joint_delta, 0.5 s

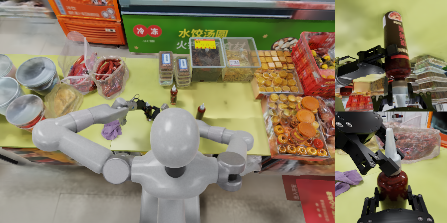R joints 49 23 -93 -81 54 -18 -4, 446 160 111, 46 88 -9, 89 -46 0, 49. L joints -125 61 145 -115 87 -20 3, 447 165 182, 47 -49 -73, 73 68 2, 27. Camera -186 31 1258, 48 1 -88, 3 -100 1

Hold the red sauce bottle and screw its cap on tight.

R500501501500500500497484 L570476446648692556803483
